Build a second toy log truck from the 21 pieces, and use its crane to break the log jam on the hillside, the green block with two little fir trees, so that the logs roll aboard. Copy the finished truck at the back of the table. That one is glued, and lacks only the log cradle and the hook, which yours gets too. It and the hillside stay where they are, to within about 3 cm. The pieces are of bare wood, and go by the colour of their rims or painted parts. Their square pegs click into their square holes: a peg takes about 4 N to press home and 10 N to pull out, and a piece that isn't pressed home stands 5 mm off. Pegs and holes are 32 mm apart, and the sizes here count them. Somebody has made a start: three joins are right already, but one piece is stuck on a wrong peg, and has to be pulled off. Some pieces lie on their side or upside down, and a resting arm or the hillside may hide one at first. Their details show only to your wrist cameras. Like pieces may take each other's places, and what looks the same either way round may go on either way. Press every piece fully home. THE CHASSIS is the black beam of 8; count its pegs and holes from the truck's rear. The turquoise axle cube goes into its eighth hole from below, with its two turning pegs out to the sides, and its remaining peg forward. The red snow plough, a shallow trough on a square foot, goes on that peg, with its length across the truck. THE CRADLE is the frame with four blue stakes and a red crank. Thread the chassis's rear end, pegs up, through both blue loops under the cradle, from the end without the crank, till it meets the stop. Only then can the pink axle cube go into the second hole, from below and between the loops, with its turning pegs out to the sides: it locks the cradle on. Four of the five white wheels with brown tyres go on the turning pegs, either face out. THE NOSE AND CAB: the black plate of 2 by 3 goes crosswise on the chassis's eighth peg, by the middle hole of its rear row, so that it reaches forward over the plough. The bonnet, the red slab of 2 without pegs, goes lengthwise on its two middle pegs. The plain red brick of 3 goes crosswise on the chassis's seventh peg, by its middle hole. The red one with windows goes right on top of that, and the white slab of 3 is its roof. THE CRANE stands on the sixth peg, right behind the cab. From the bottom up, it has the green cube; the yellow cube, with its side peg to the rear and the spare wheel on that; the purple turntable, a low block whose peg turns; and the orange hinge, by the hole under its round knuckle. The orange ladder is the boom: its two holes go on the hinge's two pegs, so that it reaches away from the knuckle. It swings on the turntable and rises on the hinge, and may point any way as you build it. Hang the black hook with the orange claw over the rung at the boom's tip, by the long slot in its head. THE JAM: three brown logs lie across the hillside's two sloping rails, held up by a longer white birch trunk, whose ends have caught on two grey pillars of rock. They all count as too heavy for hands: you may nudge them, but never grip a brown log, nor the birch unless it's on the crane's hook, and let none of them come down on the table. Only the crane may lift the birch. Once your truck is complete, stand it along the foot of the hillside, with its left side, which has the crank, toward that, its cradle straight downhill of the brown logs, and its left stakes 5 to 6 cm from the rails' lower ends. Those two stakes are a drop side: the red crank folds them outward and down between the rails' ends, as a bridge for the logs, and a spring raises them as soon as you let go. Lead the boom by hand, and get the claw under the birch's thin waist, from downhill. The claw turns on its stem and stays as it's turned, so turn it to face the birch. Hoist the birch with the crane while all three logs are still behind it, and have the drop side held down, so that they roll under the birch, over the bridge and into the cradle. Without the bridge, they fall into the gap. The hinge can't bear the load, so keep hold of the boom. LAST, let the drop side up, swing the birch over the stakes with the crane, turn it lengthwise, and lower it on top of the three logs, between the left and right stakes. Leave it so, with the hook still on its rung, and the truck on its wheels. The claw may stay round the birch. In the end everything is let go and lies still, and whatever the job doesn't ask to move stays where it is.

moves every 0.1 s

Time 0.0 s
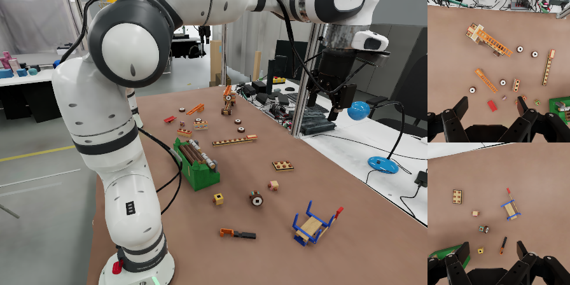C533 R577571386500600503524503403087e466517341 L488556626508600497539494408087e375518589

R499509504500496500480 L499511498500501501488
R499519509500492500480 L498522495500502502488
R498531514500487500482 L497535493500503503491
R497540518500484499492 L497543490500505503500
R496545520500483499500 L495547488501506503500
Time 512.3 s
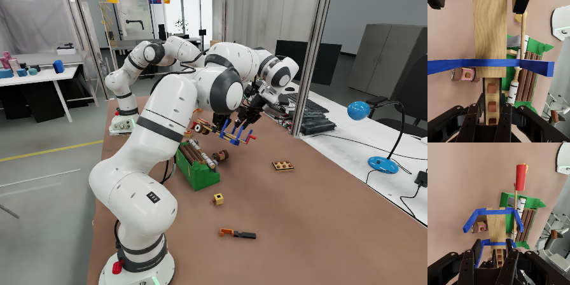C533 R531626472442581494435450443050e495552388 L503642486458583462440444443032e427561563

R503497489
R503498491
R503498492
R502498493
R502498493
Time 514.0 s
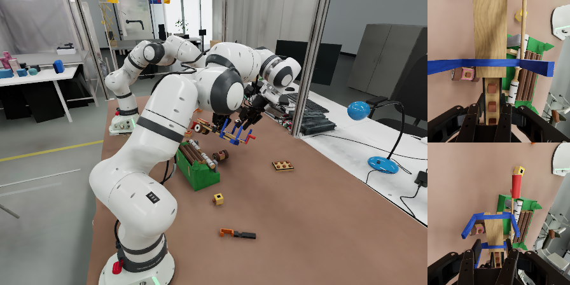C533 R532625470441580493436448444050e496551387 L503643487459584463439445443032e426559563

R502468482 L501512518507504493490
R502459477501500499500 L500514522509505491490
R501453473 L499515525509506490490
R498452469501500498500 L498516527510506489490
R495454465501500497500 L498516527510506488490
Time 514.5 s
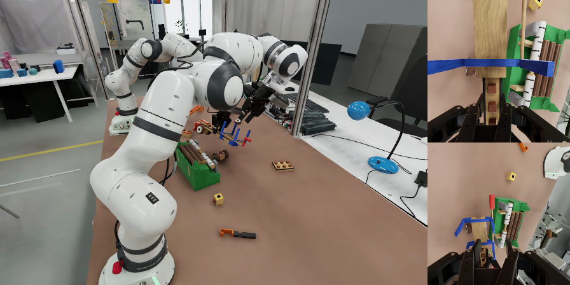C533 R534611463442581494435449444050e494546383 L504648494467590473430457443032e424555564

R492459463 L497516527510506488490
R489462459500500497500 L497515527510507488490
R487464456 L497515528510507488490
R486466455500499497500 L497514528510506488490
R484469453500499497500 L497514528510506488490
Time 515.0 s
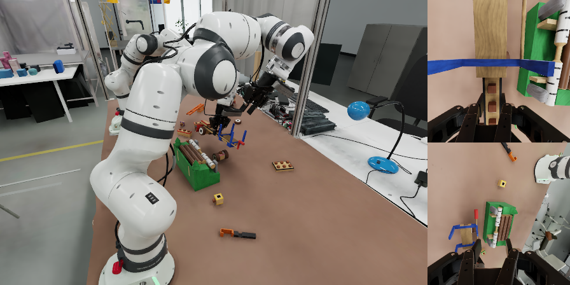C533 R534597454444583494434451443050e490537376 L504654502478596484422473444032e419548564

R482472452500500496500 L497514527510506488490
R480474451500500496500 L498514526509506488490
R476480448500500495500 L498511522508505490490
R473486446501500495500 L498508519506505491490
R472491447501500494500 L499506516506504492490
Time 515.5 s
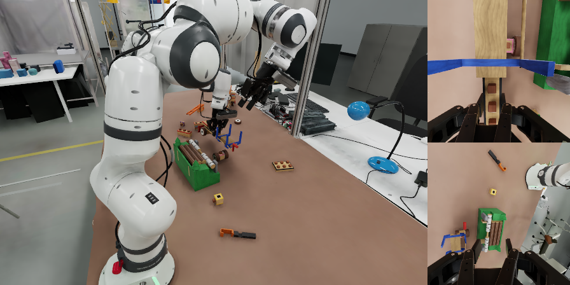C533 R529586437448585493432454443050e479525363 L504661511491599495415490448032e414542565

R469505450502500493500 L500504512505503494490
R467517453502500492500 L500502509504502495490
R465526456502500492500 L501501506503502496490
R463536462502499492500 L502500504503501497490
R463543468502499492500 L503499502502501497490
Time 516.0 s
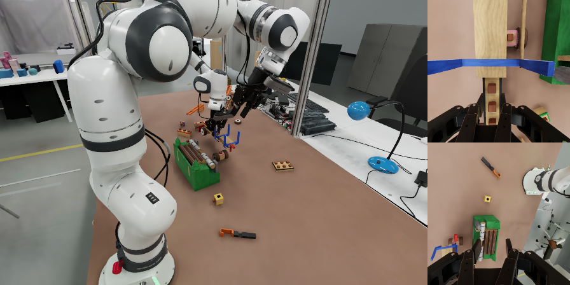C533 R521589423453588494429458444050e467518349 L503662515495600498413495450032e412540565

R464547472502499492500 L503498501
R467550477502499493500 L503498500
R469551481502499493500 L503498500
R471551484502499493500 L504498500
R473551487501499493500 L504498500
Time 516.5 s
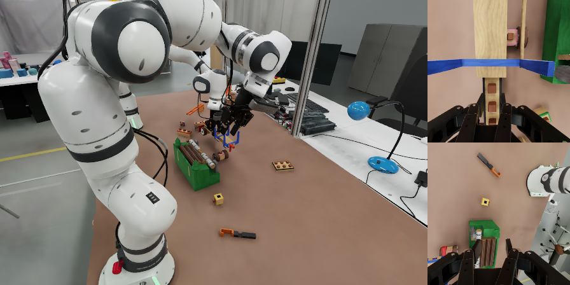C533 R512606418456590495427461444050e460516341 L503662515496600498413496451032e412540565

R475551489501499493500 L503499499
R477551491501499493500 L503499499
R479549494501499493500 L503499499
R482545497502499494500 L503499499
R484538499502499495500 L503499499
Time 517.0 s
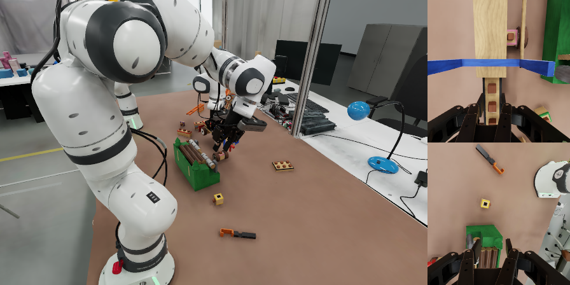C533 R506623417460591495426464443050e458515340 L503662515496600498413496451032e412539565

R487531500502499496500 L503499499
R489526501502499496500 L503499499
R491522502502500497500 L502499499
R491520503502500497500 L502500499
R492517503 L502500499
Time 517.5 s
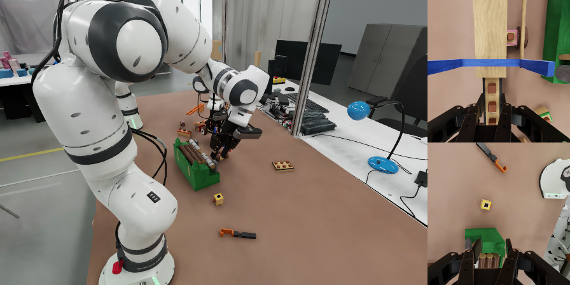C533 R504631417462592494426466443050e458516340 L504662515497600499413497451032e411539564

R492516504 L502500499
R492515504 L502500499
R492515504 L502500499
R492514504 L502500499
R492511503 L502500499
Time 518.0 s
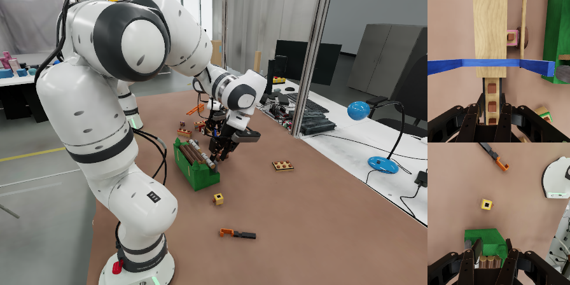C533 R503634418462592494425466443050e458516341 L504661515497600499413497451032e411539564

R493509503
R494506502
R494505502
R494505502
R494505502
R494505502
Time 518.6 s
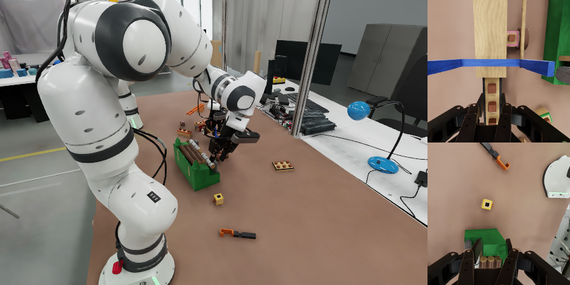C533 R503635418462593495425466443050e459516342 L504661515498600499413497451032e411539564

R494504501
R496502500
R497499499
R499497499
R499496499
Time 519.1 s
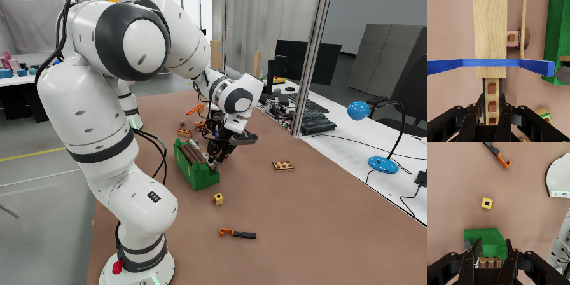C533 R502637419463593495425467442050e458516342 L504662515497600499413497451032e412540564

R500496499
R500497499
R500497499
R499497499
R499497499
R500497499
R500497499
R500497499 L496503495
R500497499 L492506489
R500497499 L489509483
R500497499 L487511480
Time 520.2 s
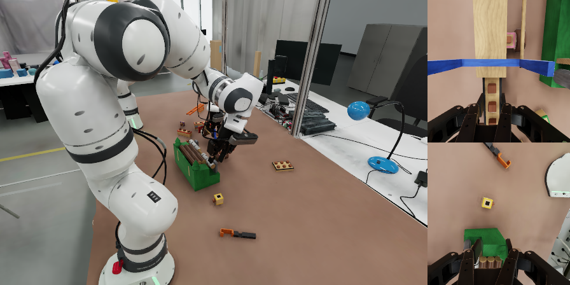C533 R502637419463593496425468442050e458516341 L502663512497600500413497451032e412540563

R500497499 L488510481
R500498499 L491509484
L493507487
L496506489
L497505491
